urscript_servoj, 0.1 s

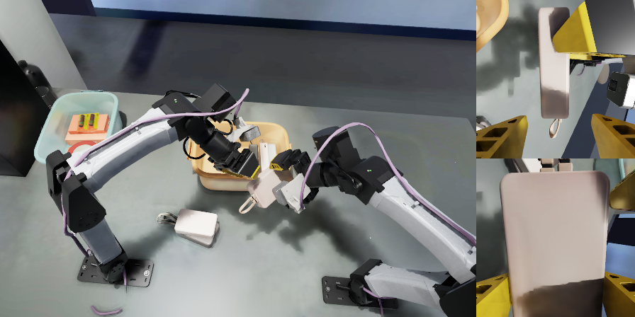R joints 38 67 62 -42 -22 -98, 214 -92 224, 26 68 -69, 47 53 70, 73. L joints -44 97 99 -66 42 -19, 195 -3 265, -23 -70 -68, -47 -53 71, 58. Camera -177 5 863, 57 2 -82, 8 -100 3
servoj([0.6700, 1.1779, 1.0765, -0.7319, -0.3837, -1.7019]) # right
rq_move(57) # right
servoj([-0.7672, 1.6885, 1.7215, -1.1602, 0.7276, -0.3335]) # left
rq_move(98) # left

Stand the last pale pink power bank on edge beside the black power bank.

servoj([0.6700, 1.1779, 1.0765, -0.7319, -0.3837, -1.7010]) # right
rq_move(168) # right
servoj([-0.7894, 1.7085, 1.6756, -1.0795, 0.7306, -0.3552]) # left
rq_move(97) # left
